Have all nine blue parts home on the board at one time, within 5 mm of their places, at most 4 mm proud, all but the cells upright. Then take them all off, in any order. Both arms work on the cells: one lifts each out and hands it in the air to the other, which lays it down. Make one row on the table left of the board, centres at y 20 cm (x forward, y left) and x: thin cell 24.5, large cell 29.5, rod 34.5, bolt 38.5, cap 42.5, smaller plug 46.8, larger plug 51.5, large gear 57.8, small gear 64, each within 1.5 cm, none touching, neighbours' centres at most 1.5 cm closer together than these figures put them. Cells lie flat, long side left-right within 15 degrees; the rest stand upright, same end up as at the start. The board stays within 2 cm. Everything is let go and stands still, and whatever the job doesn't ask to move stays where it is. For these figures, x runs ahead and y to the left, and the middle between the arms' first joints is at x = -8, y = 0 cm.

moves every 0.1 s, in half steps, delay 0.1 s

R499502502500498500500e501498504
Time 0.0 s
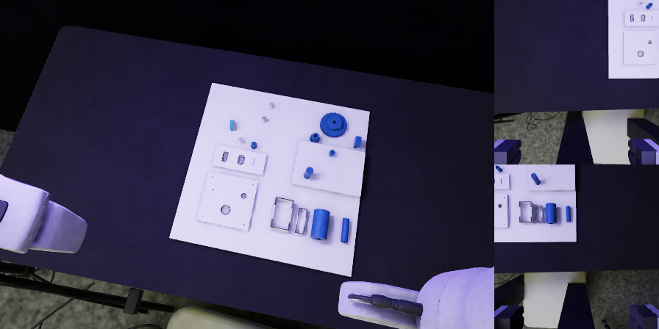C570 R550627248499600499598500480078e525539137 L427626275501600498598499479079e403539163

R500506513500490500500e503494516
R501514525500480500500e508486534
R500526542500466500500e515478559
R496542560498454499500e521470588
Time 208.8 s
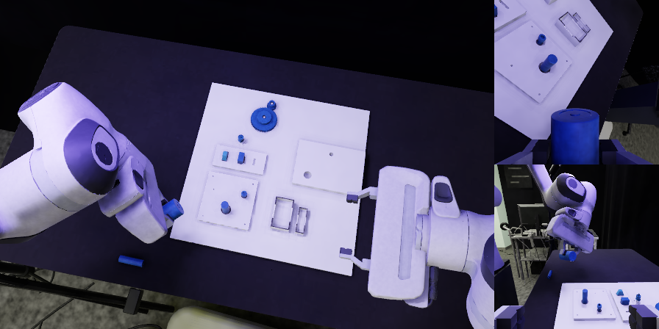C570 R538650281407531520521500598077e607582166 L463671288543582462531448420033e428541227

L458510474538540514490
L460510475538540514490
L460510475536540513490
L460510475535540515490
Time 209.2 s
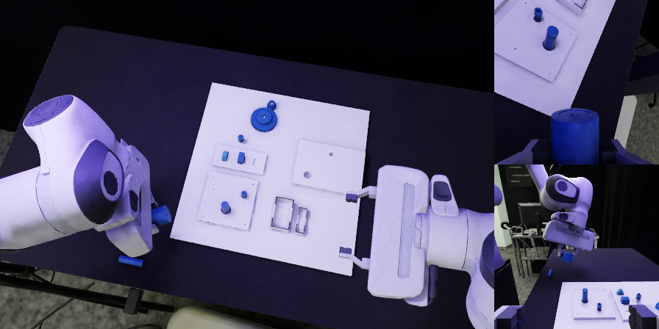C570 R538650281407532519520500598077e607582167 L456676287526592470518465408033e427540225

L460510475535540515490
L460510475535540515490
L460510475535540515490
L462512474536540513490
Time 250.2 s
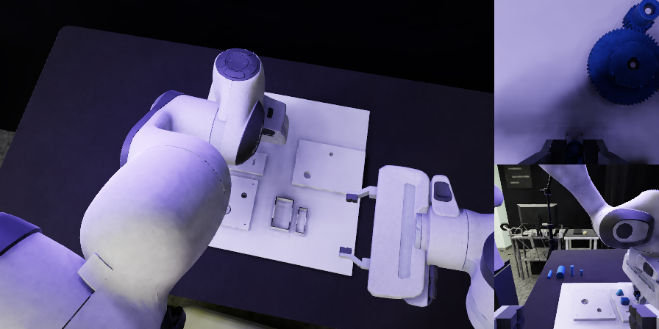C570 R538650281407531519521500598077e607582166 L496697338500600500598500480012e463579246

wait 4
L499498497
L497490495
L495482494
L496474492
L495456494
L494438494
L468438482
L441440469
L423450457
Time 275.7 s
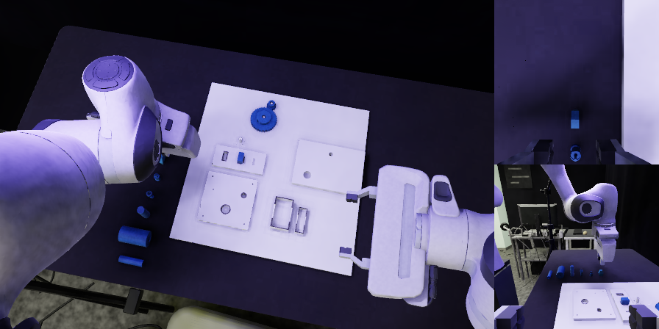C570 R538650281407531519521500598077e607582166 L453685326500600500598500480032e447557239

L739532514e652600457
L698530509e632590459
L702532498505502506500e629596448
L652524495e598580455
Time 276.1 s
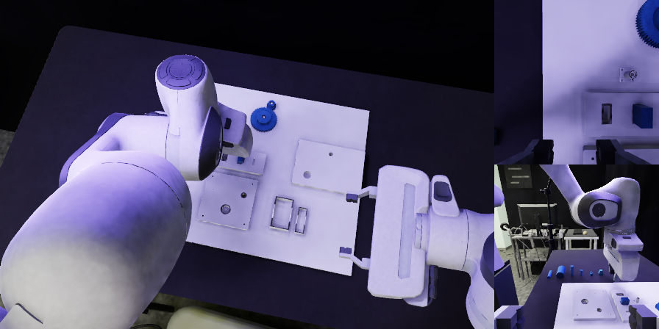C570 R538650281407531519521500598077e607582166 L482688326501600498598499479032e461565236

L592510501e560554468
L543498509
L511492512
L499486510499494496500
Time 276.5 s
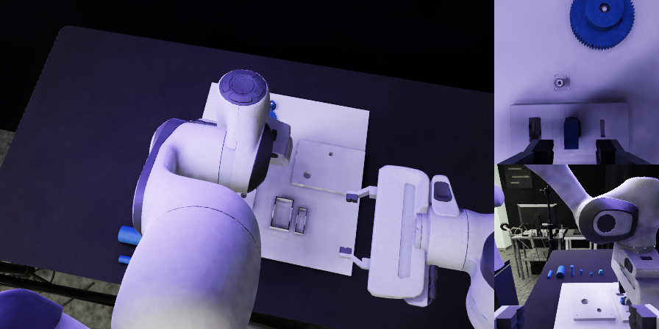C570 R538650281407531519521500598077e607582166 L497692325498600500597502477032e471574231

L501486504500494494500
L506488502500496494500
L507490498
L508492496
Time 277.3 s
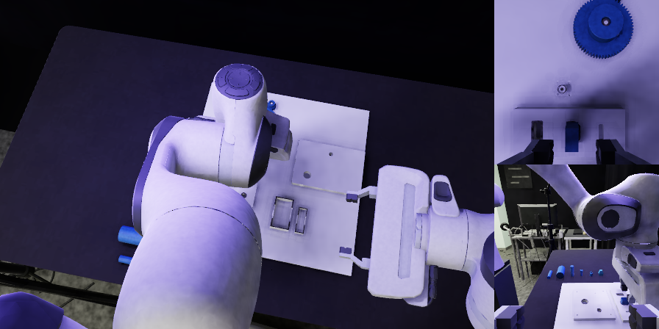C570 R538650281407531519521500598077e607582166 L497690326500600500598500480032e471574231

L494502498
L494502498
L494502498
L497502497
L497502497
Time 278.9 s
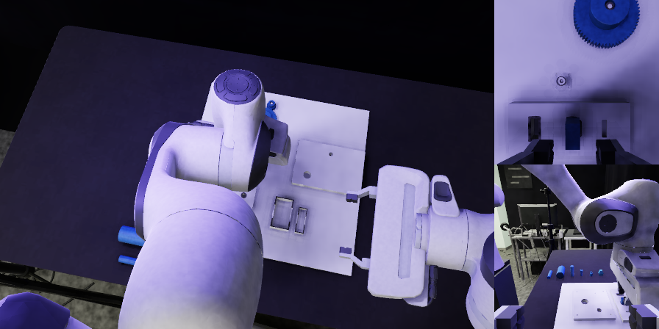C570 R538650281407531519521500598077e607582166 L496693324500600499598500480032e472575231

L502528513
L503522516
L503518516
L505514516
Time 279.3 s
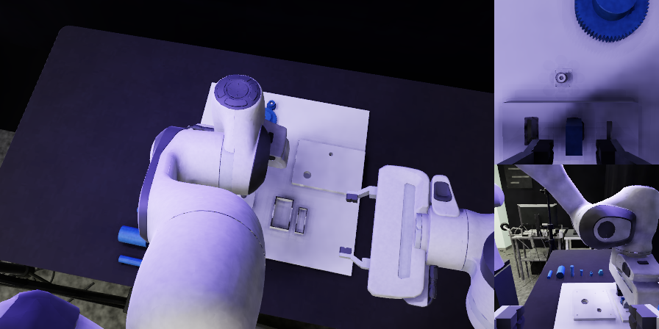C570 R538650281407531519521500598077e607582166 L496695324499600499598500480032e473576231

L505512516
L505512516
L505512516
L505512516
L504508514
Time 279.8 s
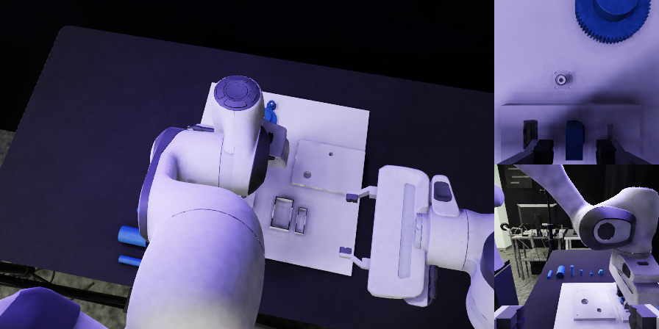C570 R538650281407531519521500598077e607582166 L496696324500600500598500480032e473577232

L503506509
L503502505
L502500501500500500468
L503498499500500500468
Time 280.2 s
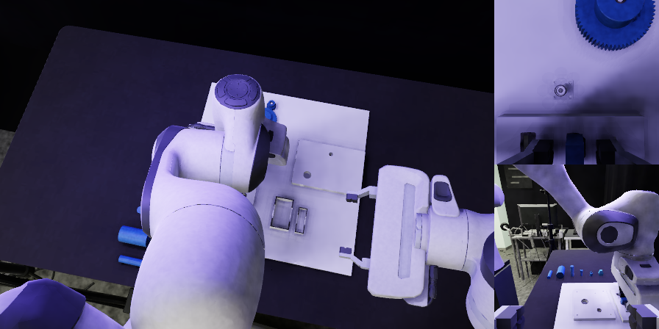C570 R538650281407531519521500598077e607582166 L496697326500600500598500479025e473578233

L501496498500500500481
L499496497500500500488
L499496497500500500488
L499498497500500500488
L499500497
L499502497
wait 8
L497496495
L495490494
L496482492
L496474492
L496464492
L496456492
L489438496
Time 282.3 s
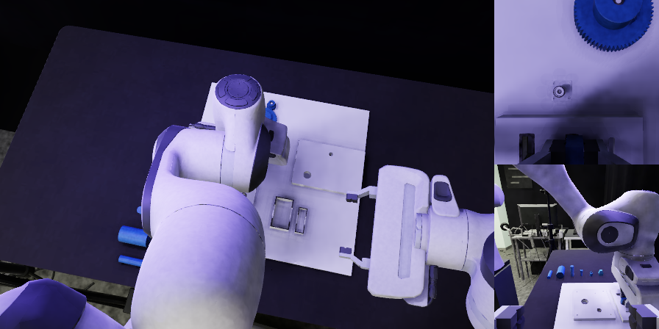C570 R538650281407531519521500598077e607582166 L497697326500600501598500479012e473578233

L479424500
L451430508
L424442514
L405462510495500503490
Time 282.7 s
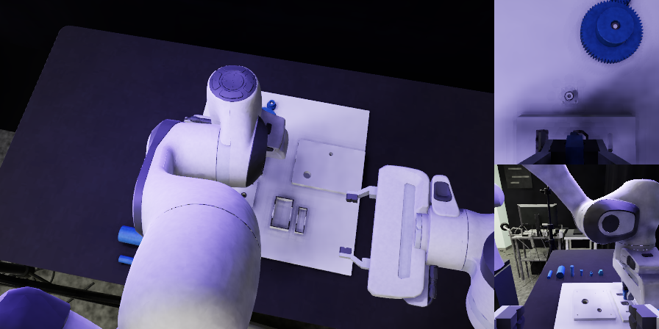C570 R538650281407531519521500598077e607582166 L494691329501600503598500480012e471575232

L397478508493500502490
L397484508493500502490
L403484510494502500490
L405482510
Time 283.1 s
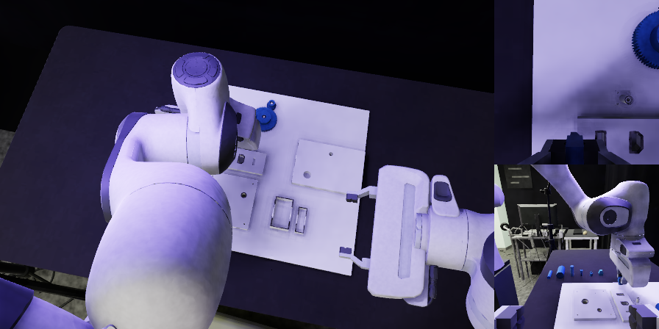C570 R538650281407531519521500598077e607582166 L480690333500600502598501480012e468573235

L407480511
L409480511
L415490509
L427500507
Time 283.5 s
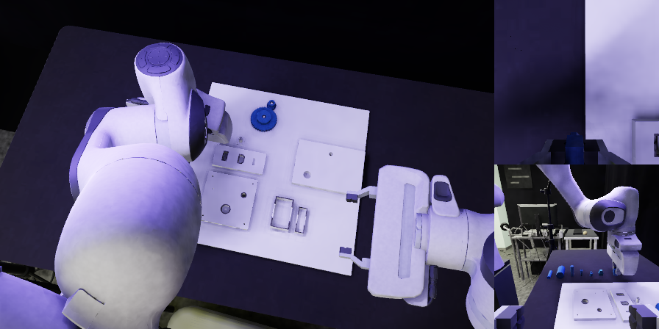C570 R538650281407531519521500598077e607582166 L465690336499600501598501479012e464572239

L440506504
L460506500
L480512498
L493518496
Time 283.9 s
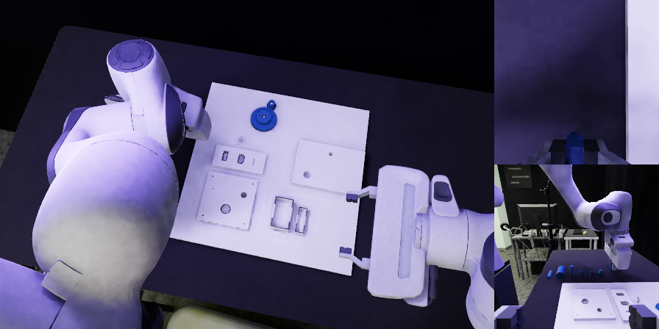C570 R538650281407531519521500598077e607582166 L456692338499600500598501479012e461572243

L499518496
L499520497
L496522499
L496522501
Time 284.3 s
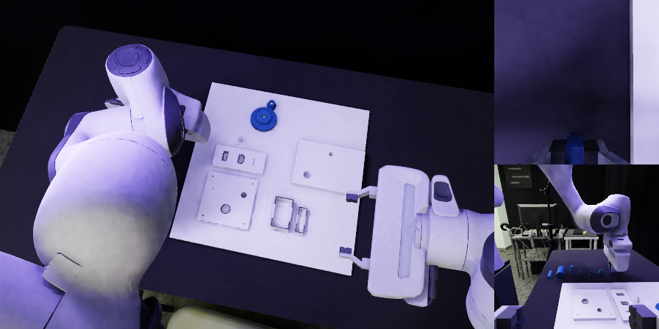C570 R538650281407531519521500598077e607582166 L456694337500600500598500479012e461573244

L495522503
L497514503
L498508506
L498502506
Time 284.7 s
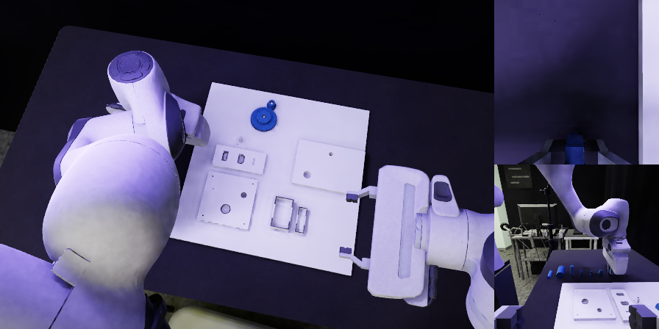C570 R538650281407531519521500598077e607582166 L455697337500600500598500479012e461574245

L500500508
L500500508
L500500508
L500500506
L502502507
L501504504
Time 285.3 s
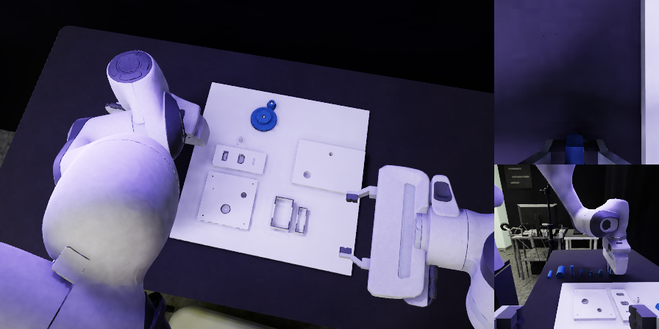C570 R538650281407531519521500598077e607582166 L455697337500600500598500479012e461574245

L501506503
L500506500
L500506500
L500506500
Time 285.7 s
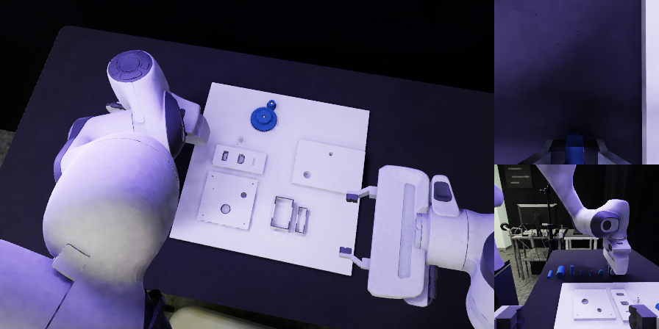C570 R538650281407531519521500598077e607582166 L455698338500600500598500479012e461575245

L500504500
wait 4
L500500500
L500500500500500500522
L500500500500500500522
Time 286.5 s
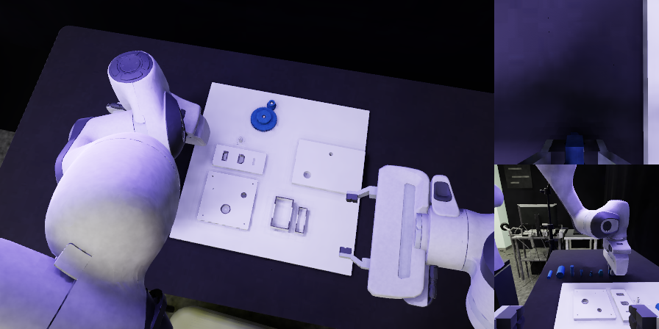C570 R538650281407531519521500598077e607582166 L455698338500600500598500479012e461575246

L500500500500500500520
hold
hold
hold
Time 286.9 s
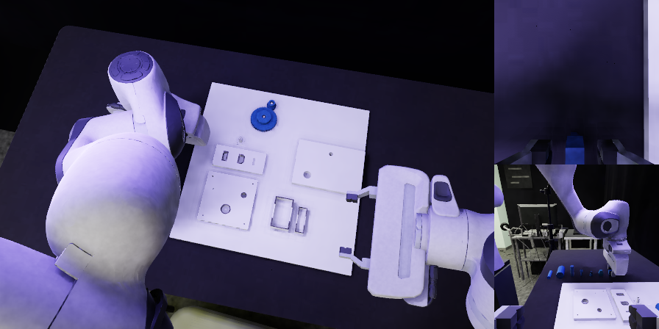C570 R538650281407531519521500598077e607582166 L455698338500600500598500479034e461575245

hold
L499484497
L498470493
L509440497
L522410496
L552418500497500501524
L576436498496498501524
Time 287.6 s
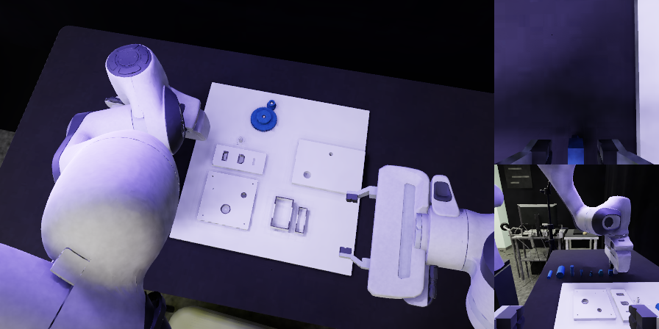C570 R538650281407531519521500598077e607582166 L456693340501600502598500479038e461574244

L590462499495496503515
L568482496494496505500
L566492502494498506500
L568500509495498509500
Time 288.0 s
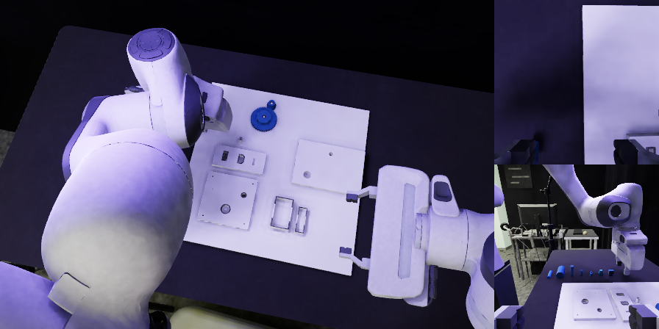C570 R538650281407531519521500598077e607582166 L469687341504600502598497478058e463572241

L577504516495496509500
L561504513497496510500
L567504514497496510500
L571504516496496511500
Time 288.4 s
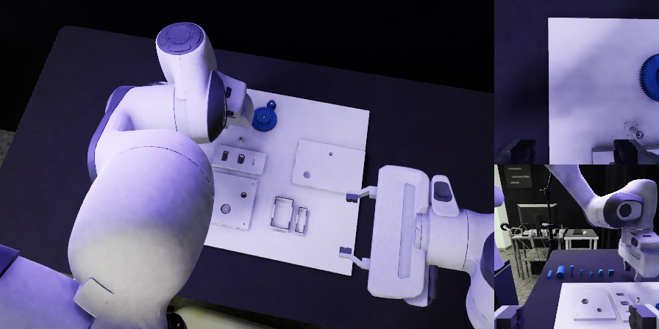C570 R538650281407531519521500598077e607582166 L480687344505600502598496478058e465576242

L580500519496496511500
L564500516497498510500
L566500516499498510500
L570500518499496510500
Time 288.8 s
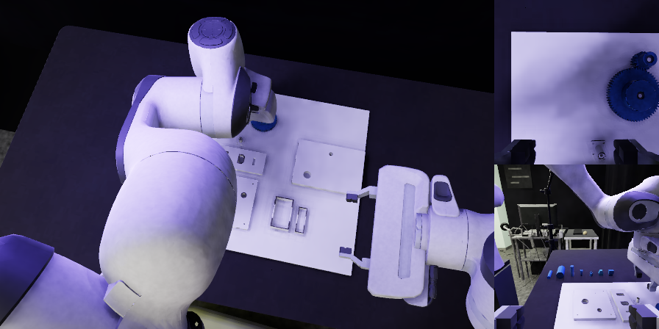C570 R538650281407531519521500598077e607582166 L490688346504600501598496478058e467581243

L578500520497496510500
L581502523497496510500
L573506523499496510500
L554508523499496510500
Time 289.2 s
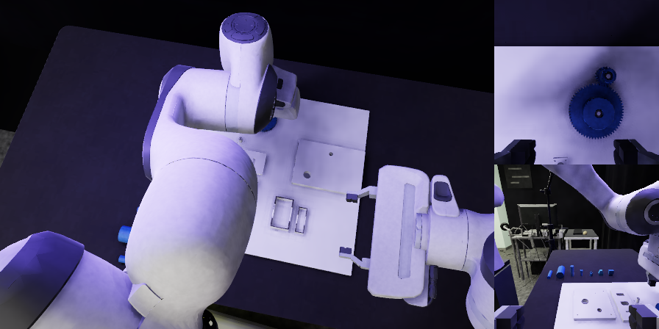C570 R538650281407531519521500598077e607582166 L504688348504600501597496478058e470588244

L530514518499496510500
L512518514499496510500
L499522510497496510500
L494522506498496508500
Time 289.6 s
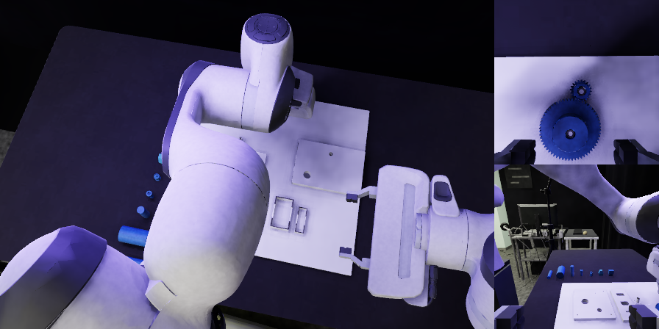C570 R538650281407531519521500598077e607582166 L510691350504600501597497478058e470594246

L494516505498496508500
L495512503500494508500
L497510503500494508500
L499508504500494506500
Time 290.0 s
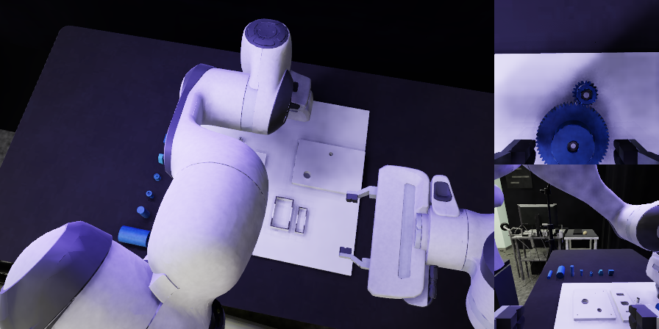C570 R538650281407531519521500598077e607582166 L510695351503600500597497478058e470597247

L499508504500496506500
L499504504500496506500
L497500503500496506500
L497496503500496506500
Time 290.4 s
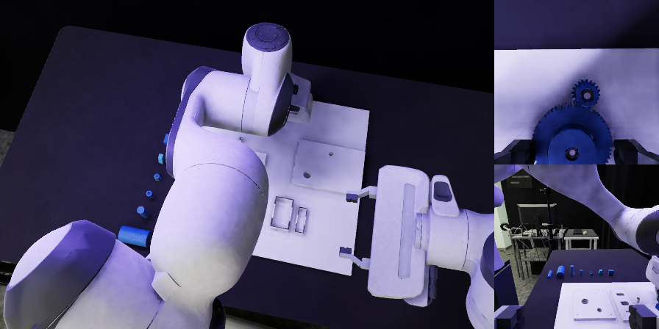C570 R538650281407531519521500598077e607582166 L510698350502600499597498478058e470599248

L497492503500494506500
L497492503501494504500
L497492503500494506500
L497492503500496506500
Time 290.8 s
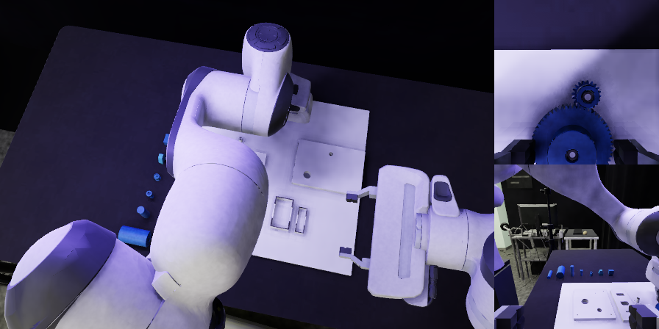C570 R538650281407531519521500598077e607582166 L510698351502600500598498478058e470599248

L499494502
hold
hold
L499500497500500500460
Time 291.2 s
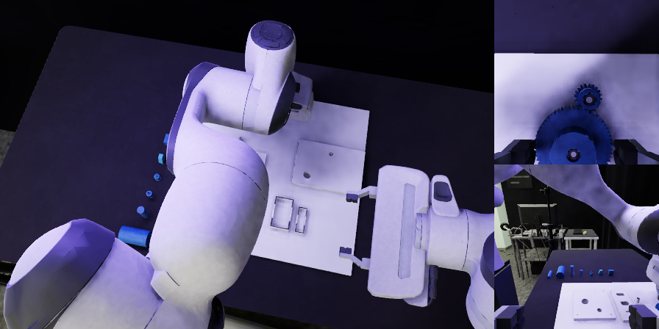C570 R538650281407531519521500598077e607582166 L510697351500600500598500480058e470599248

L499502497500500500460
L499502497500500500460
L499500497500500500467
L499500497500500500467
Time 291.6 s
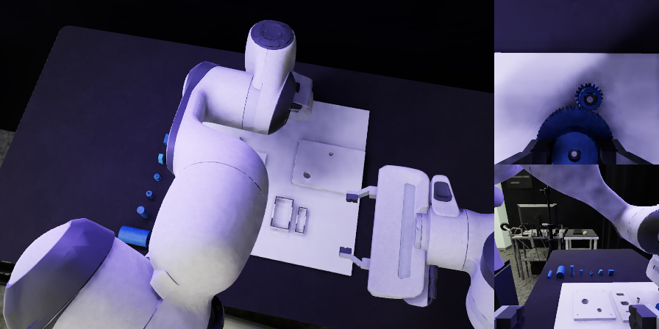C570 R538650281407531519521500598077e607582166 L510697351500600500598500480033e470599248

L499500497500500500467
L499504497
L499506497
L499506497
L499506497
L499506497
L499506497
L499506497
L499506497
L499506497
L499506497
L499506497
L499506497
L499506497
L499498497
L497492495
L495484494
L495474494
L495466494
L496458492
L495448494
L497436495
L476424497
L453416498
